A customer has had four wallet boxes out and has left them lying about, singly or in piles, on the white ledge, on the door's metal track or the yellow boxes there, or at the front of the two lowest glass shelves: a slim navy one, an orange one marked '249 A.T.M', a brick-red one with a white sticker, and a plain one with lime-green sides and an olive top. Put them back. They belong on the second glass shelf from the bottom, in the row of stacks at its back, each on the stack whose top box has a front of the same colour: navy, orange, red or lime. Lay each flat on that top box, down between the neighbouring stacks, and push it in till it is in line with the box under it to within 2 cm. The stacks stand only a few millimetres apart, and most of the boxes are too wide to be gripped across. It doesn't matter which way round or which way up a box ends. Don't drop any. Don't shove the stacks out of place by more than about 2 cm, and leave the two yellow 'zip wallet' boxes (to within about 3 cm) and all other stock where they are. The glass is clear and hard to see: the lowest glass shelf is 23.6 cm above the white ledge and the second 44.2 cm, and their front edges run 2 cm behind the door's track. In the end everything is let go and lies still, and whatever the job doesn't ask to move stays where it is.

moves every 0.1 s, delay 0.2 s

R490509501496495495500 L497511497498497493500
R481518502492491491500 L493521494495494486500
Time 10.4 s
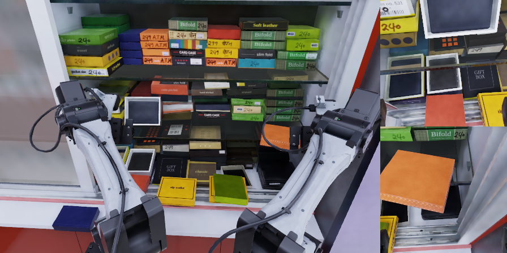C529 R582588391511553584599497489098 L445590406512553584599498486098

R476524502490487486500 L493530492494493479500
R482524500491490482500 L498531491495495475500
R492521502493494479500 L503530493498497473500
R495519504496495477500 L505529494499498472500
R498517507499497476500 L505528495500498472500
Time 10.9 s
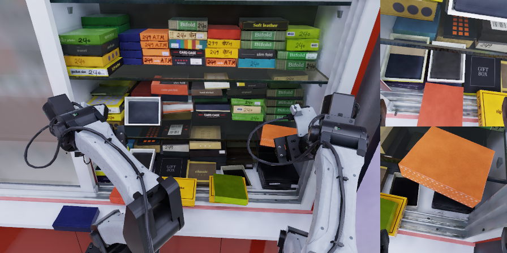C529 R571595391501560580598483511098 L439600403511557582598480502098

R499515509501498475500 L505527495501498473500
R497513510503499475500 L503526496501497473500
R495512510505499476500 L502526496501497473500
R491514508506499477500 L500524496501496474500
R488515506506498478500 L498524496501495474500
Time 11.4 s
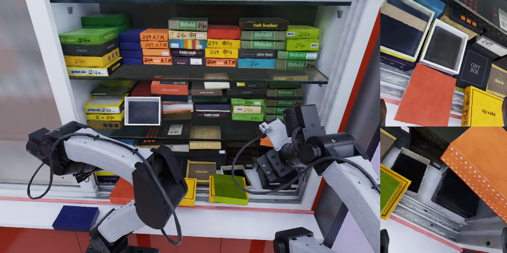C529 R562605393503564577584456532098 L435615400521556580585448513098

R484517502507497479500 L497521495502494475500
R482519499508497480500 L497520495502494475500
R492512499508501486500 L500510497503496482500
R492512496508500487500 L502509498504496483500
R491513493509498486500 L501510497504494481500
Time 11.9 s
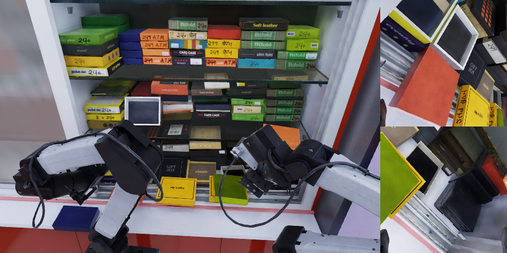C529 R549614392505559580561435544098 L430629398531551581561424524098

R491512493507497488500 L503509498503495482500
R490515492509496486500 L504511498503494480500
R490514493511496485500 L505511498503494480500
R481518490513492482500 L509516497503492475500
R481518492515493481500 L512517497503492474500
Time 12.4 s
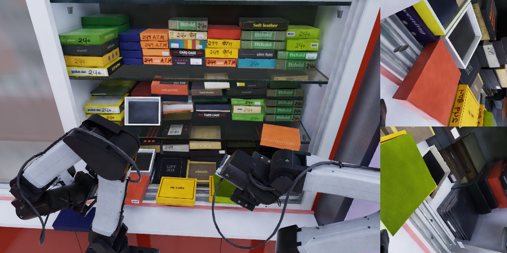C529 R542621389505553585545423545098 L430636396536544582543414528098

R491508497514497488500 L510508499504494482500
R494505501515498491500 L511504500504494484500
R494503502515498493500 L511501501504494485500
R490506502514497490500 L514502501503494482500
R493503501511497492500 L510499501503495486500
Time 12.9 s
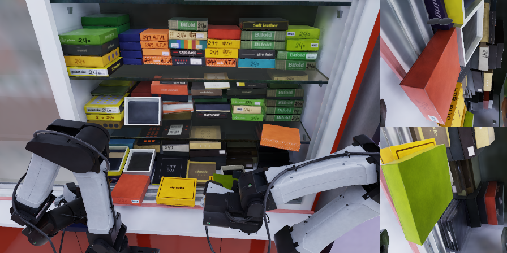C529 R533629385506543590522411541098 L434645394541534585517406530098

R495502502511498494500 L505495502503496491500
R497500502510498496500 L502492502503496495500
R497502502510498494500 L502491503503497495500
R498502502509497494500 L503490503503497494500
R498501502509497495500 L503490502503497494500
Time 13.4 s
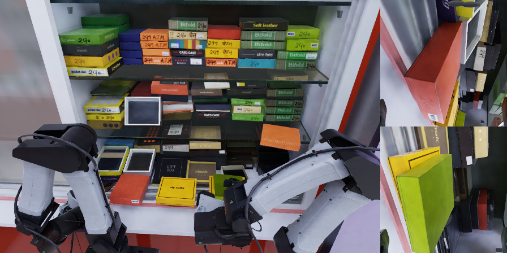C529 R529634385507534594511406533098 L436647393542530586508405529098

R498501502509497494500 L503491502502497494500
R497501501509497493500 L503492501501498494500
R499499501508497494500 L503494501500499496500
R501496501507498496500 L502497500
R502494501506498498500
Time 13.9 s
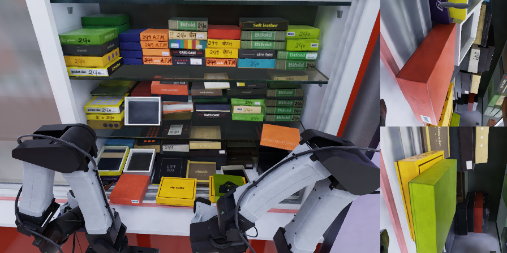C529 R527637385507529595505404529098 L437646394540526588504404527098

R503494501505499497500
R503495501505499497500
R503495501505499497500
R503495501504499497500
R503496501503499497500
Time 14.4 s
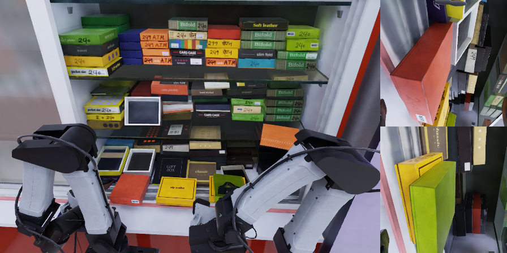C529 R527637385506527596505404526098 L437645394540525588502404527098

R503498500
R502499500
hold
hold
hold
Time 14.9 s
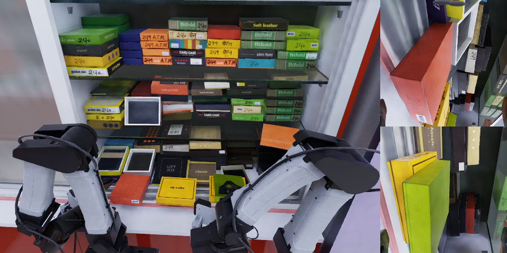C529 R528636385506523597502403523098 L437645394540526588502404527098

R494501504499498500500 L496505509500499499500
R488502507499495499500 L492509518
R488501511499495501500 L495510523
R487499513500496502500 L496508523501497500500
R487498514500496503500 L497505521502496500500
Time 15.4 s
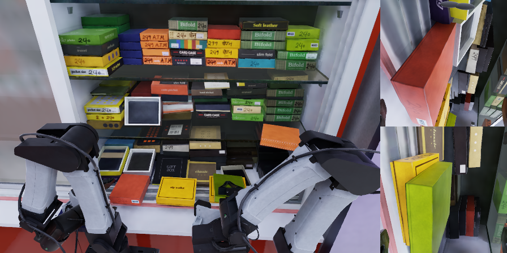C529 R528636386504523597500403523098 L438646396542526587501404529098

R487497515500497503500 L497503520502496500500
R487497516500497505500 L501502517503498500500
R485497516500496506500 L505500513504500501500
R485498513499495506500 L503498510504500501500
R486497510499496505500 L498497508504499501500
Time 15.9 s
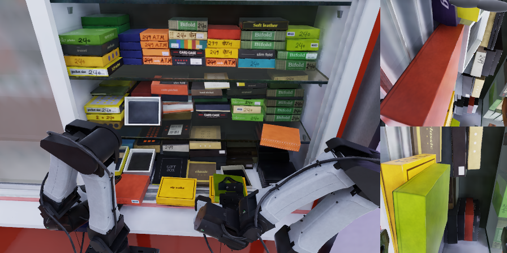C529 R528637391504522597499402522098 L441649402544528586502405530098

R488497508499497506500 L495496507504499502500
R492499507499498505500 L494496506504499501500
R496502507498499504500 L496496505505500501500
R496503507498499504500 L496496504505500502500
R496503507498499504500 L496497504505500502500
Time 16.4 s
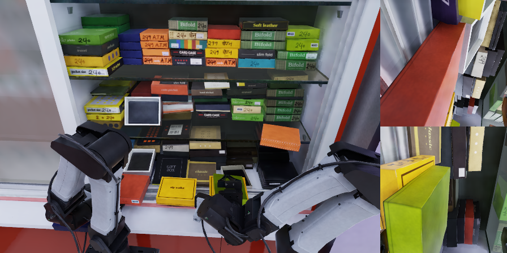C529 R528638395504522598498402522098 L442649403543528585502405531098

R495503505498498504500 L497497503504500502500
R493501504499497505500 L498498503503500502500
R491500503499497505500 L498499502
R491499503499497506500
R490498503499497506500
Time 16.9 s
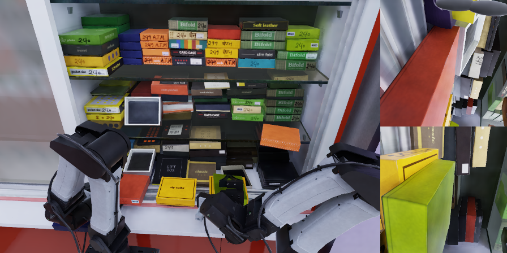C529 R530639396506522597497403522098 L441649404543526587503404527098

R491498502499497506500
R492498502499498505500
R494499501499499504500
R496498501
R497498501
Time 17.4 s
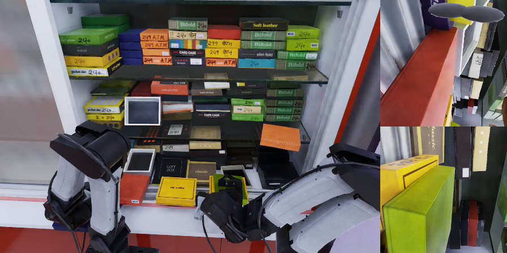C529 R529639396504523597499403523098 L441648405543525587504404526098

R498497501
R498497501
R498497501
R499498500
hold
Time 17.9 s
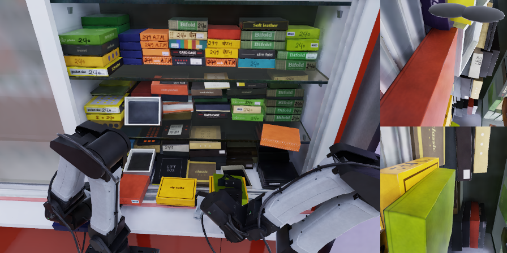C529 R528639397503524597501403524098 L441648405543525587504404526098

hold
hold
hold
hold
hold
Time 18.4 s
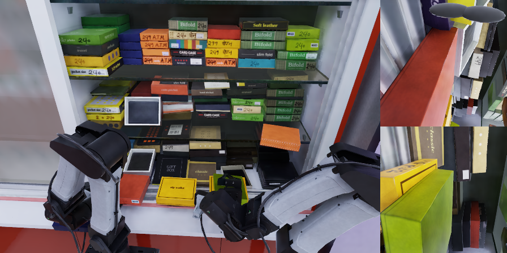C529 R528639397503524597502403524098 L441648405543525587503404527098

hold
hold
R501499500501500500460 L502499497500501500460
R501499500501500500460 L504499495500502501460
R501499500501500500460 L503498494500502501460
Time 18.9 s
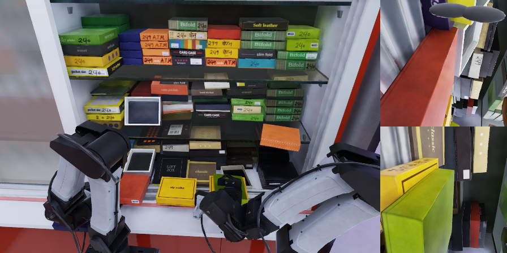C529 R528639397503524597501403524089 L441648405543525587503404527089

R501499500501500500460 L499498495500501502460
R501499500501500500460 L497499496500500501460
R501500500501500499469 L497499497500500501469
R503501500500501499470 L499499497500501501471
R504502500500501498471 L501498497500501501471
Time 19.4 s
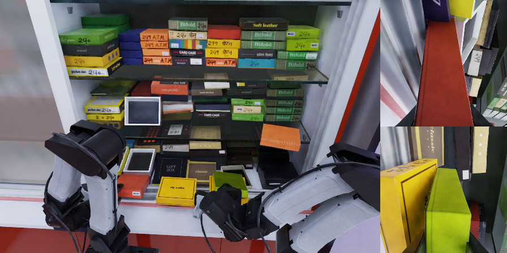C529 R528639397503524597501403524030 L442648403543525587502404527029

R509503497499502496471 L506493493499503500472
R513503494498503493490 L510489490498504498490
R511491492500502493490 L507479490496502494490
R507480490501501492490 L504472491494500490490
R502462489504498493490 L512461496493503491490
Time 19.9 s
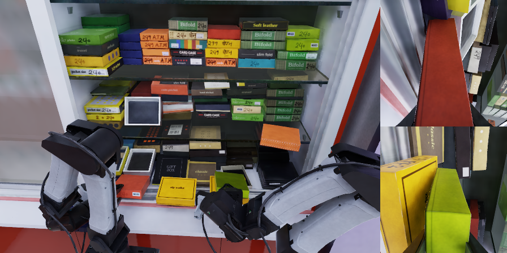C529 R529639396505524597499403524030 L442646401544526586503404527029

R500446490507498494490 L523454500492507493490
R504437491509498495490 L538449499492511496490
R508433491509498495490 L547449496491513495490
R513433492508498494490 L550451491491512495490
R515432493507498494490 L549454488491512495490
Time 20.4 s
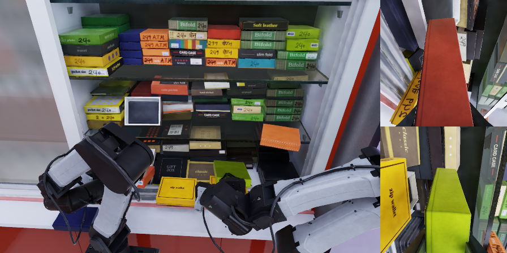C529 R528622392500518598498402518029 L448631401551530580509405530029

R519432494506498494490 L544456485491511497490
R521432494505499494490 L540458485492511499490
R524434495505499494490 L533457488493509501490
R526435496504500494490 L528456491496508503490
R528438497504501493490 L521450498500504504490
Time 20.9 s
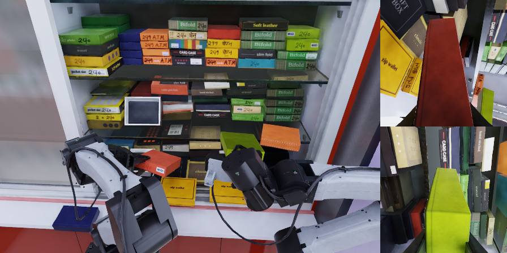C529 R533594390496509600502400509029 L469613396567536565520407530029

R529438498503502493490 L518445505503502505490
R530439499503503494490 L518437510507499504490
R531440500502504494490 L517429515511497502490
R526441503501504495490 L516423519514493498490
R520441506501503495490 L515420524516490495490
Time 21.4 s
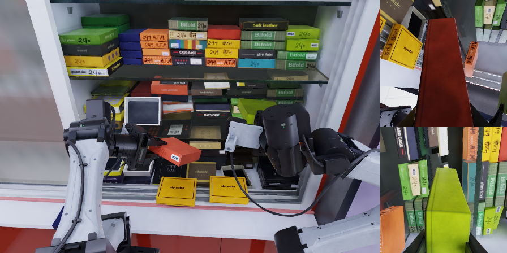C529 R544567389498504600503400504029 L482594390576541551531409527028

R509442513501502495490 L515418523518487491490
R499444518501500496490 L513415521520485488490
R492446527502498498490 L508414519520482484490
R487449534502496499490 L503413520520479482490
R489456541503494499490 L497418523518476480490
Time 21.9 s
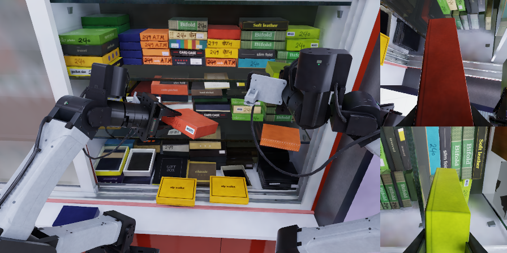C529 R557543393515501599503400500029 L492571390579533551529406515029

R491459544504492499490 L493421525517474479490
R496466542505490499490 L490431529514472479490
R498468538506488500490 L490438530513472480490
R499470532506488500490 L490444530511473480490
R504472528506489500490 L494450531510474481490
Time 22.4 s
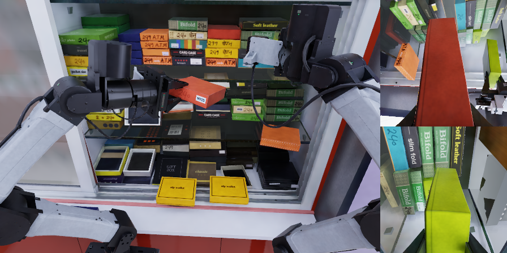C529 R562529410526500596499400500029 L497553392574517565517402505029

R512471523507491500490 L498453531509475480490
R514474518507492500490 L499456529508477481490
R518478510507495500490 L503463532507477481490
R519482504506497500490 L505470534506476481490
R518483500506498500490 L504474531505478482490
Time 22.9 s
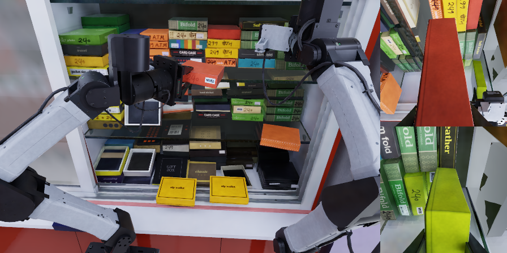C529 R572524422529499596498400500029 L500547401558507581510400502029

R508482499507496500490 L504482527504482486490
R497484500506494500490 L502486521504485488490
R496485500506496500490 L500488517504488490490
R496485499506497500490 L498487514504489490490
R496485499506497500490 L497487513504491490490
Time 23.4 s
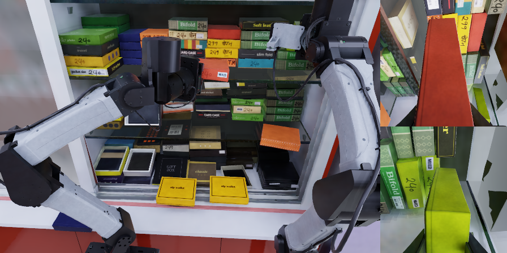C529 R578523423529499596498400500029 L507548411543505590506400503029

R496485499506497500490 L497488512504492491490
R496485499506497500490 L497488511503492492490
R497488498505498501490 L497487510503492492490
R497493499503498501490 L497488510503492492490
R498498500 L496487510504493492490
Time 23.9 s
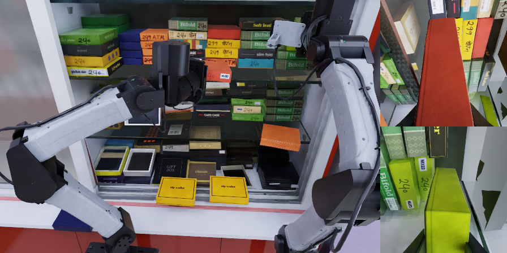C529 R578521423529496596498400496029 L509551415538505592506400503029

R498501501 L495487508504493492490
R499502501 L494487507504494492490
R500502501 L494486505503495493490
R500503501 L494486505503495493490
R500502500 L493486505503495493490
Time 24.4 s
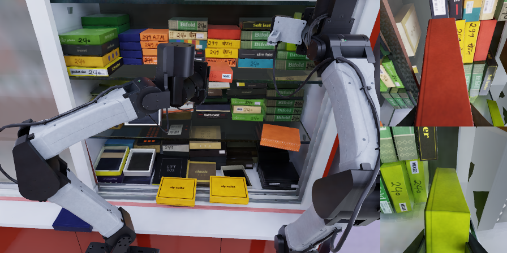C529 R578519423527493596499400493029 L510551416536505593505400503029

R500502500 L494486505503495493490
R500502500 L494486503503496493490
R500502500 L495487502503497494490
R500502500 L496489501502498495490
R500502500 L498493500502499497490
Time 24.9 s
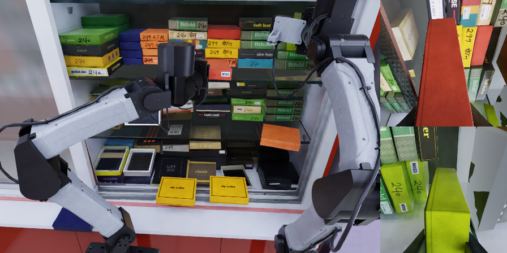C529 R578519423527494596499400493029 L510550417533503594503400502029

L499496499
L500498499
hold
hold
hold
